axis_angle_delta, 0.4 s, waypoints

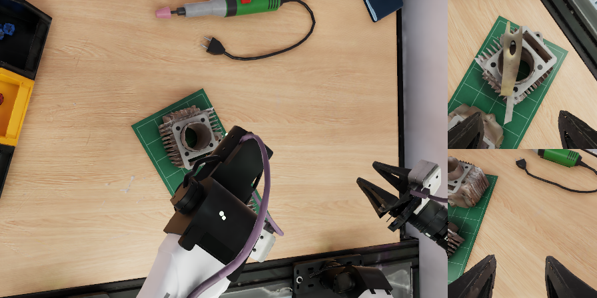R 255 -253 220, 60 48 -64, 63 -78 1, 41. L 199 27 181, -27 -43 -86, -84 54 -1, 59. Camera 306 207 714, 0 -33 -94, -2 -94 33

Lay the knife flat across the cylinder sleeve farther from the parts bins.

right position: 0.0 0.0 0.0; rotation: 0.27 0.96 -0.11 0.1; gripper: 4.2
left position: 3.2 12.8 2.0; rotation: 0.01 0.02 1.00 30.0; gripper: 5.9
